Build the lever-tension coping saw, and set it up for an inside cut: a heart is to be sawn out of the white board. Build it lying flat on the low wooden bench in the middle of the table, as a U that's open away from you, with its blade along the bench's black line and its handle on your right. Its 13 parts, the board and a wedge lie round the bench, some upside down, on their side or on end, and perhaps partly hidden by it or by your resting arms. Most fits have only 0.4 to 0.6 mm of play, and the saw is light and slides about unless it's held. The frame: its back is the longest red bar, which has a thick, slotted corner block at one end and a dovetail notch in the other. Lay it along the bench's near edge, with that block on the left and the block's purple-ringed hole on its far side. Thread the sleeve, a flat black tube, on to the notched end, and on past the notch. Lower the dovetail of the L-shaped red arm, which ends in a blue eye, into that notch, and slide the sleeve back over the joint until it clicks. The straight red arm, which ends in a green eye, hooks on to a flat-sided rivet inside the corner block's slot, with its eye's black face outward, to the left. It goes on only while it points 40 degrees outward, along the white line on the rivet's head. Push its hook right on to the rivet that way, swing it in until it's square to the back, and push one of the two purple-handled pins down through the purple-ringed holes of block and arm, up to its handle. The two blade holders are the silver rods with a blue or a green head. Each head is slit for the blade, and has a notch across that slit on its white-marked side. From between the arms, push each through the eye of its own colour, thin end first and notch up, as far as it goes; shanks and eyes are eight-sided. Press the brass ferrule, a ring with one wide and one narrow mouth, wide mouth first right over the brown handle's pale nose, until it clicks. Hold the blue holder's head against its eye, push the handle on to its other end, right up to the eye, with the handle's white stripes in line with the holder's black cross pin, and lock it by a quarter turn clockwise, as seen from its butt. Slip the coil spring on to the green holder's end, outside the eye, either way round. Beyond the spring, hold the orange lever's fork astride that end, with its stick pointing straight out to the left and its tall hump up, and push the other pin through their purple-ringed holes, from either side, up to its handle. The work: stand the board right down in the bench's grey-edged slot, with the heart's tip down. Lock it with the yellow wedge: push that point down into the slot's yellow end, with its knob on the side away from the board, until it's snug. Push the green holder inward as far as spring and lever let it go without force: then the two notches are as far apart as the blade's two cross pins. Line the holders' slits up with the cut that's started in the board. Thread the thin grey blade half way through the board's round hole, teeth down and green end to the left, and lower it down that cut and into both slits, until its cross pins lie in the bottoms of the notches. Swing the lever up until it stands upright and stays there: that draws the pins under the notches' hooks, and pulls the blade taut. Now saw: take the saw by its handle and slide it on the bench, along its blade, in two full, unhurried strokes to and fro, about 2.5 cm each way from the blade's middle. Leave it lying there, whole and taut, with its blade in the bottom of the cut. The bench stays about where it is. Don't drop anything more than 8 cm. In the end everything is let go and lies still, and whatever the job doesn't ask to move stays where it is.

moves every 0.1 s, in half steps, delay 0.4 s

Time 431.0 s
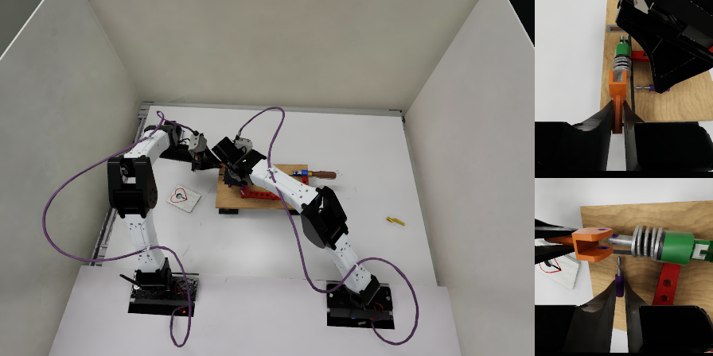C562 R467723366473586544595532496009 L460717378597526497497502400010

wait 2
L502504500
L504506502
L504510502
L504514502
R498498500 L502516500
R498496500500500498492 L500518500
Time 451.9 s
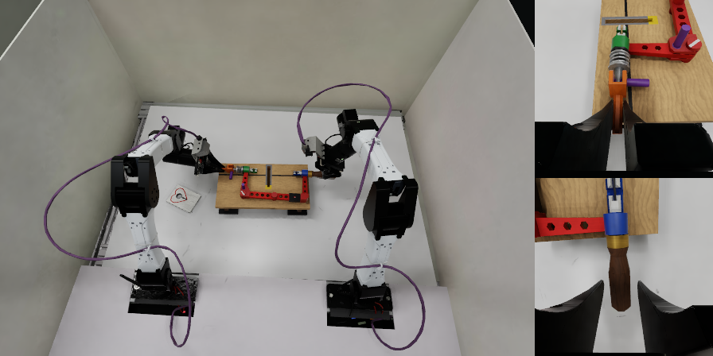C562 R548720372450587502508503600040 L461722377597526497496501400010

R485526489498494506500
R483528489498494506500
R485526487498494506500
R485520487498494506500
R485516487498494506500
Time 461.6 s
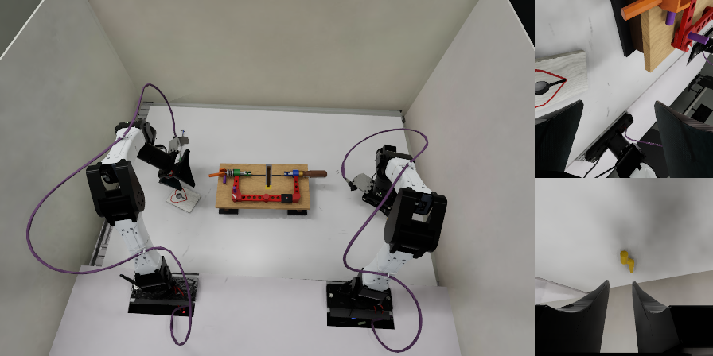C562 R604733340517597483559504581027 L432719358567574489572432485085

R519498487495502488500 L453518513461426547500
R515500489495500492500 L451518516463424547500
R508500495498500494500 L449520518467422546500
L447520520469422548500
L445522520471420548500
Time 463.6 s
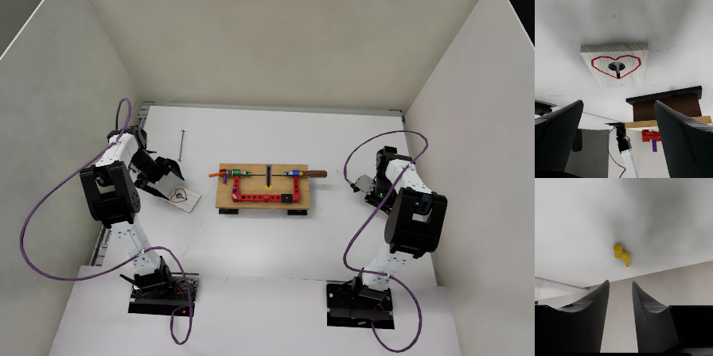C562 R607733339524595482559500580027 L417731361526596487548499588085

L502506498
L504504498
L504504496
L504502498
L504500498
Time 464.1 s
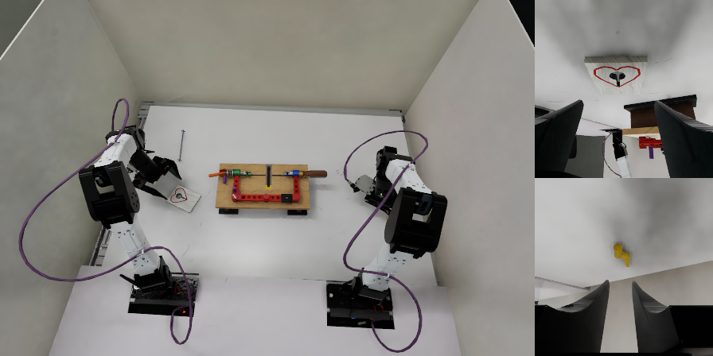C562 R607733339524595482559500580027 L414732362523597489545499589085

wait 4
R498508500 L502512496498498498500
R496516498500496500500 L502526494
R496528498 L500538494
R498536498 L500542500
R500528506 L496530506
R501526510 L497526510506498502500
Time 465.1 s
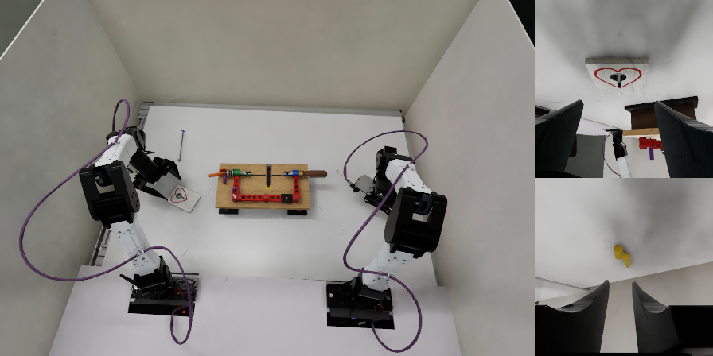C562 R607734339524596482560500580027 L414733361523597488545500589085

R501522510 L497522510506498502500
R501522508 L497522510
R500522504 L497522508
R500520506 L497522508
R500514506 L498518506
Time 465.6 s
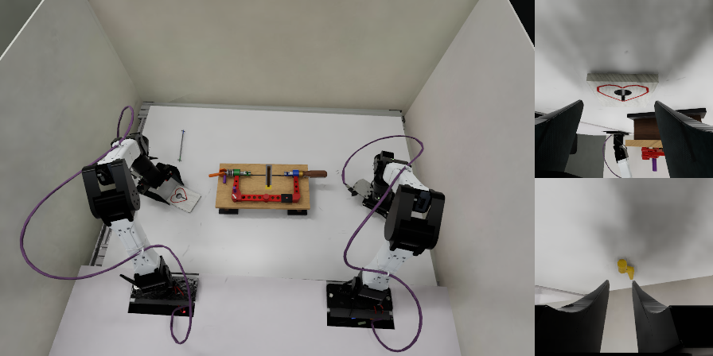C562 R607740338524595482560501580027 L415740360523596486545502589085

R500512506 L496514506
R500512506 L498512506
R500510504 L498510506
R500508502 L498510504
R500504502 L498508504
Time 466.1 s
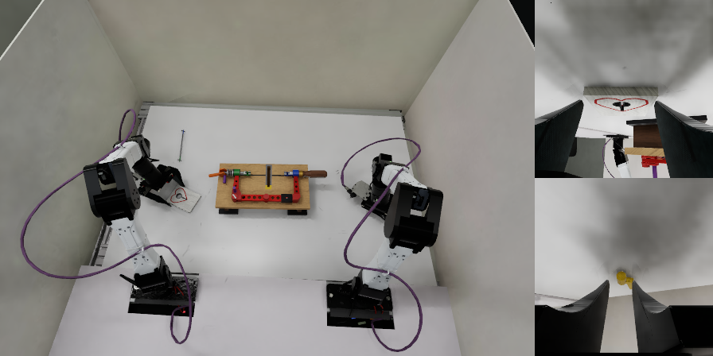C562 R607743338524595482560501580027 L415743360523596487545501589085

L498504504
L498502504
L498502504
L498502504
L498502504
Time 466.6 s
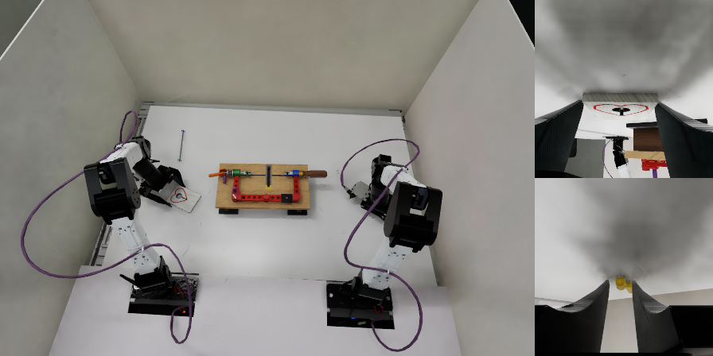C562 R607744338524596482560500580027 L415744360523596487545501589085

L498502504
L498502504
L498502504
L498502504
L498502504
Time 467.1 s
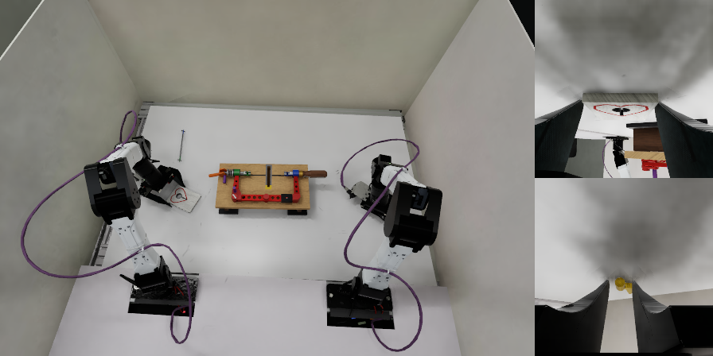C562 R607745338524596482559500580027 L415744360523596487545501589085

hold
hold
hold
hold
hold
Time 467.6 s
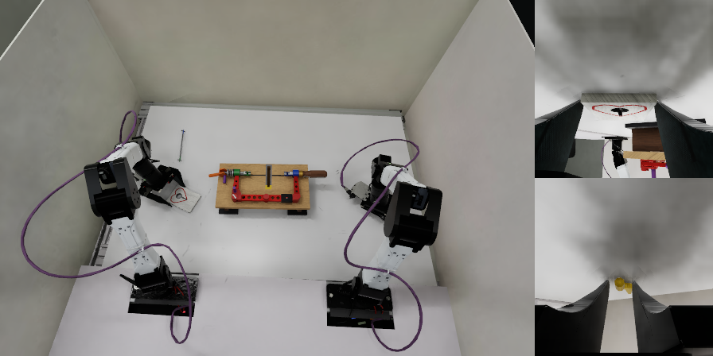C562 R607745338524596483559500581027 L415745361524596488544500590085

R498500502500500500493
R496502502500502500493
R496502502500502500487 L498502500500500500491
R496502502500500500492 L498500500500500500491
R496502502500500500494 L498502500500500500494
R496502502
hold
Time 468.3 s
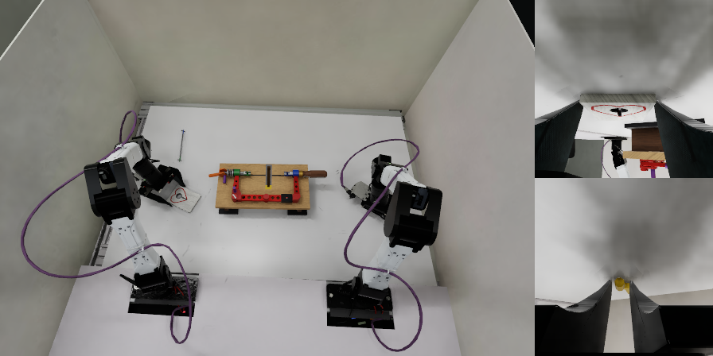C562 R607745338524596483559500581018 L415745361524596488544500590083

R496502502
L500500498500500500492
L500500498500500500492
L500500498500500500493
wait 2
R500498502500502500488 L500500498498500500483
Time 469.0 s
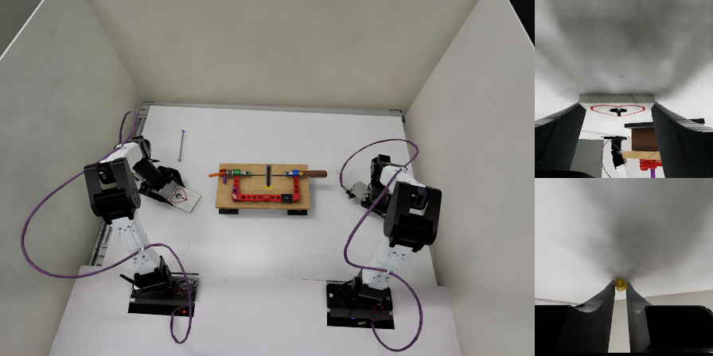C562 R606745338524596482558500581013 L415745361524596488544500590076

R502500502500502500488
R502498502500502500490
R500498502500502500490
R500500502500502500490
R500498502
hold
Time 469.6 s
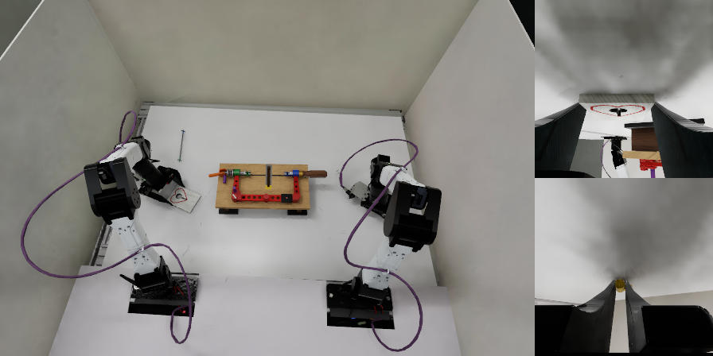C562 R606745338524596482559500581011 L415745361524596488544500590076

hold
hold
hold
hold
R500490502 L500492498
R500482500 L502482496
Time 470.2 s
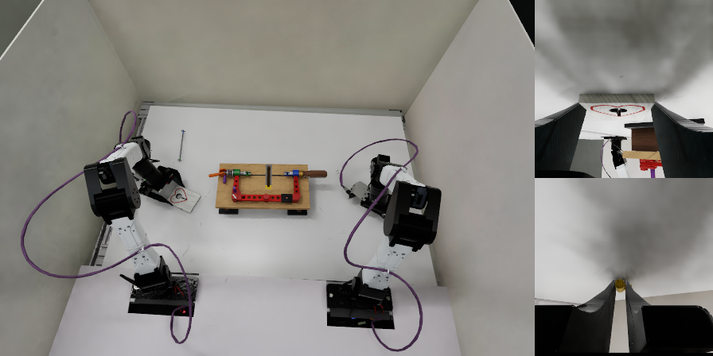C562 R606745338524595482559501581011 L415745361524596488544500590076

R500470500 L502468496
R502460498 L502454496
R492448503502498504490 L504434500502502500490
R482440505505498508490 L506414504504504498490
R447440520514494525490 L528394526519518491490
R414444534521488541490 L549380543531534486490
R381444545528484556490 L572368555545552481490
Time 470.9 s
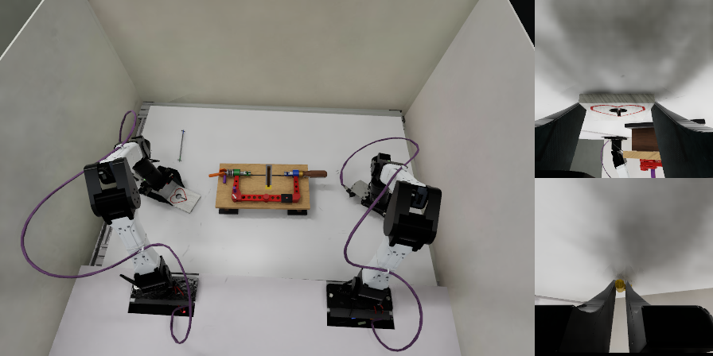C562 R606743339523595481559502580011 L414744361523596487544501590076

R359444548531480568490 L595358561554564474490
R347434545531476574490 L606352555558570472490
R339424542532474578490 L608348546560570470490
R334412538532470578490 L607346536560570470490
R332404536534468580490 L608342530562572471490
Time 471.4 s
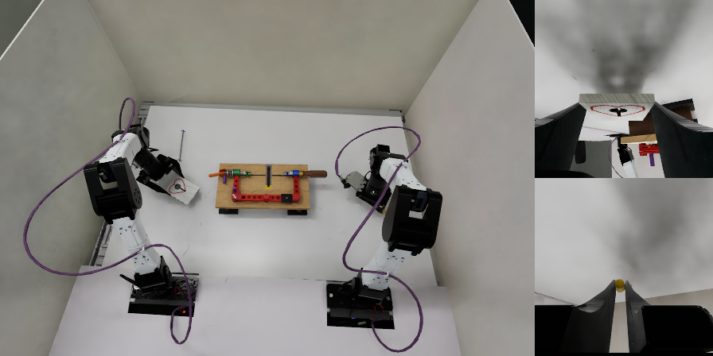C562 R595737344507599490556505583011 L417734368524597494554492584076

R330400534534468582490 L612340522564572471490
R332396532532466582490 L613336514566574471490
R332390532532466582490 L613338504566574471490
R334384530532464584490 L612338498568574471490
R339378522530464584490 L612352492568572471490
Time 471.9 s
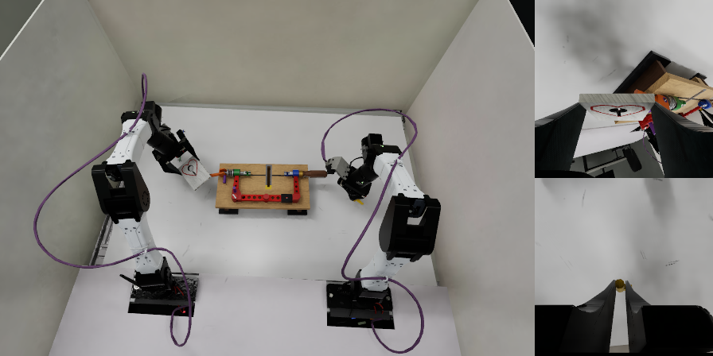C562 R569727352466594503541512591011 L432718379536593511578464551076

R345372515530462586490 L614364490570574471490
R354368507528462586490 L614384492572574471490
R359366498526460586490 L614398500578574468490
R381398497521466573490 L616412502582572466490
R402428497520474559490 L616420500584572466490
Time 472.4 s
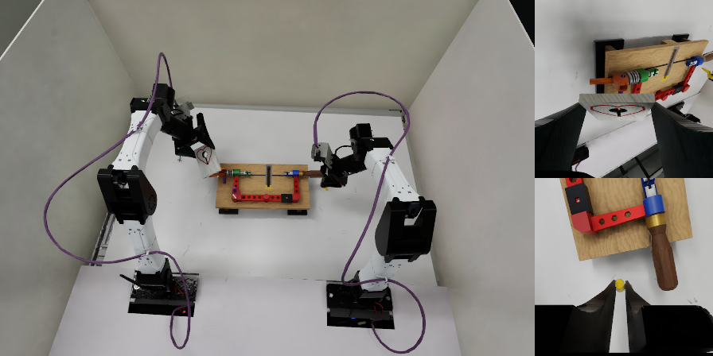C562 R539710358426567504516512598011 L451701383553583519584446502076

R428462501517484541490 L616426492584572466490
R446488502512490527490 L616426492586572464490
R460504499507494520490 L615422486587572462490
R464504499507496516490 L615418480589572461490
R474498498507496514490 L614416474591572459490
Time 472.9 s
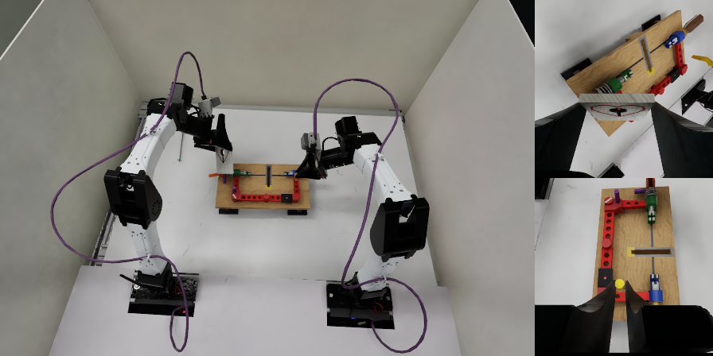C562 R520697358408539496498506600011 L466699384567571520572443460076

R482488497507496514490 L620420465591572457490
R488482497509496511490 L615420456591572457490
R492482495507496512490 L615420448591572455490
R493484492505496512490 L600428445583566458490
R493484490505496510490 L584432444575558460490
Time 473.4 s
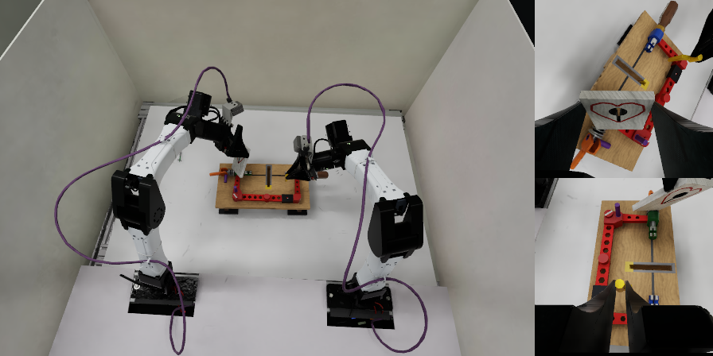C562 R514700359406534495496504600011 L483700382583554516542460419076

R493486490505496510490 L555442460562544465490
R495484492505496508490 L542464469548534470490
R498482494504498506490 L532478476536526475490
R500484496 L528490478529520482490
R500488498 L524492478525516486490
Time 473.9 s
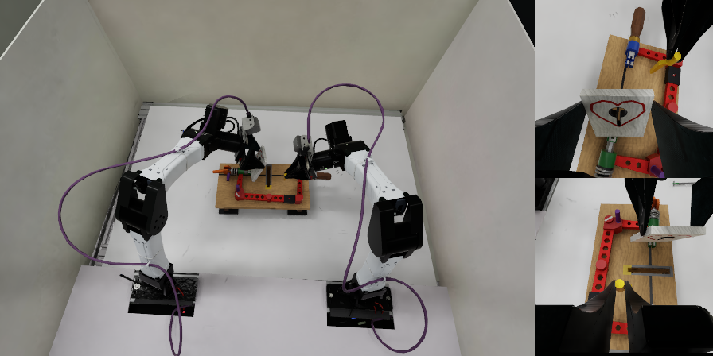C562 R513700359405532494495504600011 L497702376592538505512486402076

L521496480521514490490
R500506500 L517492483518512493490
R502508502 L513490485516510493490
R502508502 L513490485514510495490
R502508502 L513488485514510495490
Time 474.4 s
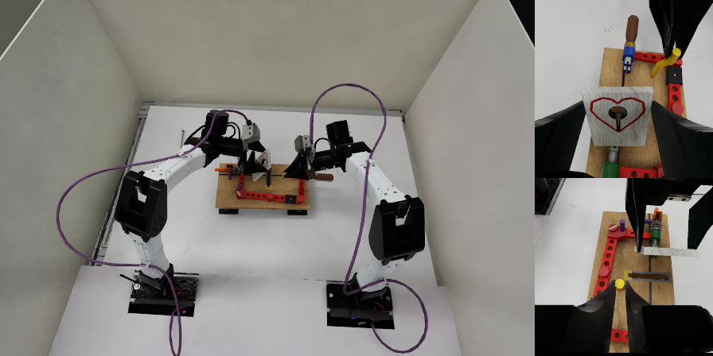C562 R513697358404529494494500600011 L500704375595530502504494400076

R502508502 L511488487514508495490
R502508502 L511488485514508495490
R500508502 L511488487512508495490
R500508502 L507486489510506497490
R500508502 L505484492506504498490
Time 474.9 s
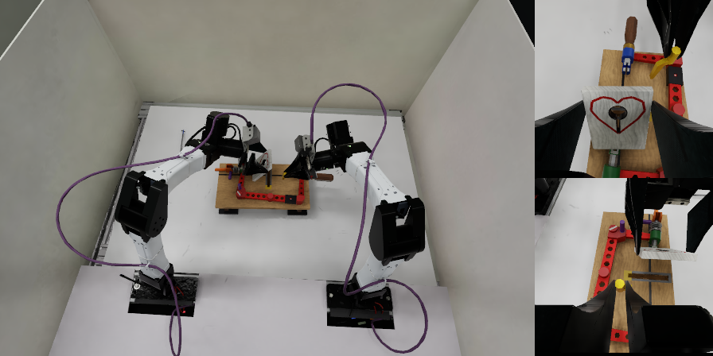C562 R513697358404529494494500600011 L500704375596530502503495400076

R500506502 L504482494504504498490
R502506502 L502482494
R500506502 L502482494
R500506502 L502482494
R500504500 L502484496
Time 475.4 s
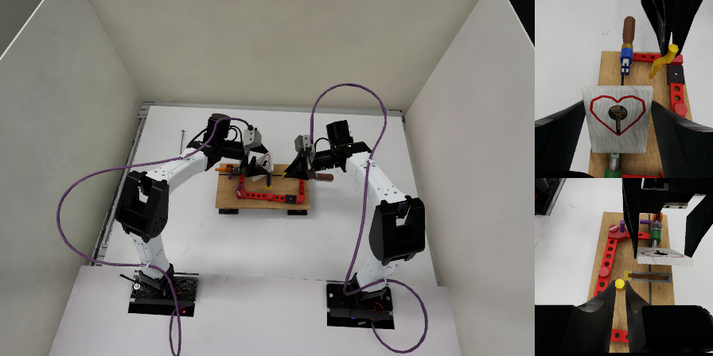C562 R513697358404529494494500600011 L501705374596529501501500400076

L500484496
L500486498
L500488498
L500490500
L500492502
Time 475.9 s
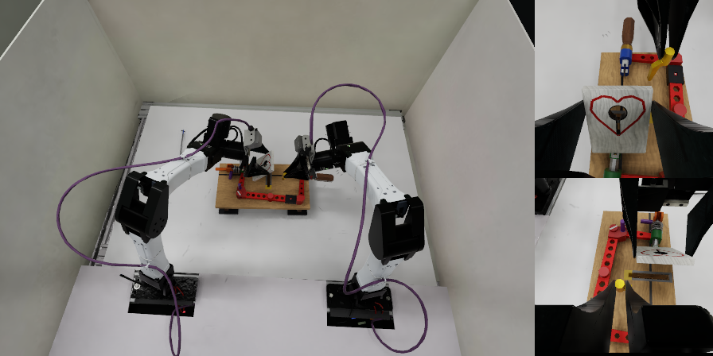C562 R513698358404529494494501600011 L501704373596529500500502400076

L500492502
L500492504
L500492504
L500494504
L498498504
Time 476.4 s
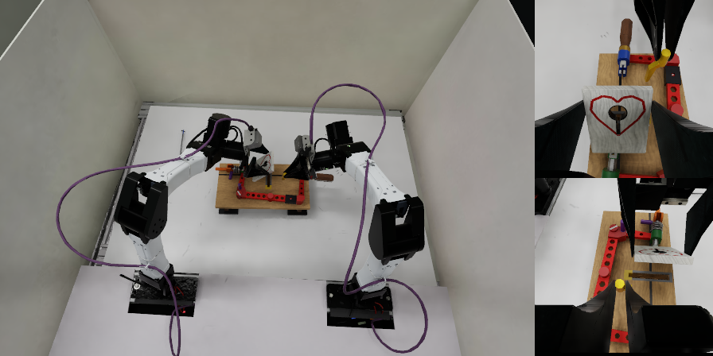C562 R513698358404529494494501600011 L501704373596529499499501400076

L498500502
hold
R506498496 L502496504
R512498493500498500490 L504492506500496500490
R516498493 L513492507
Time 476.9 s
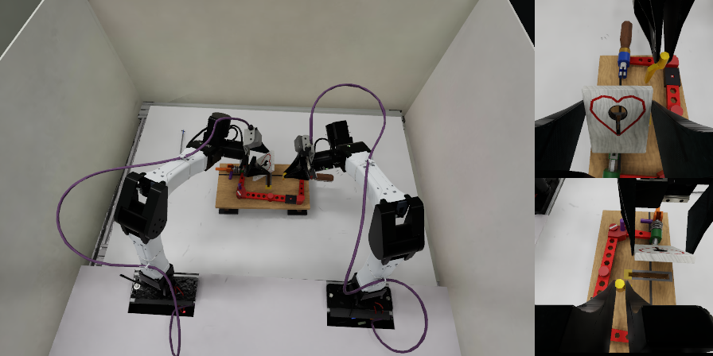C562 R513698358405529494494502600011 L502703373596528499499501400076

R518496497 L518498505
R520490503 L525500506504498500490
R521488507506500502490 L529504508506498500490
R523484514508502503490 L525514510506496500490
R524480522510502503490 L523522514506496502490
R518478523510502503490 L517532515504494502490
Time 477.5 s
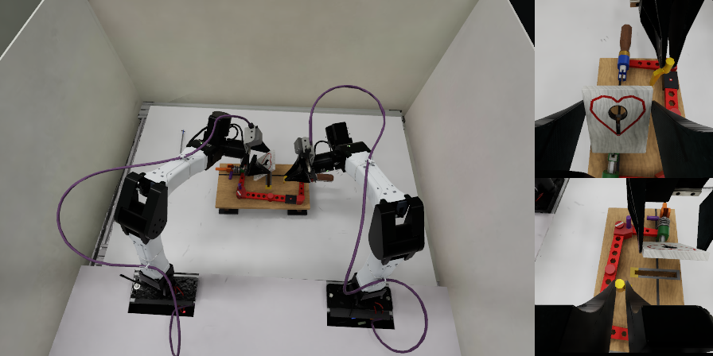C562 R514699355405530491493505600011 L503701372596527499499499400076

R512480521510502503490 L515540515502494504490
R509484517508500503490 L509546513500494506490
R507488516506500504490 L507554512498494506490
R507486516506500504490 L503558510497496508490
R507486518508502503490 L499558508497496508490
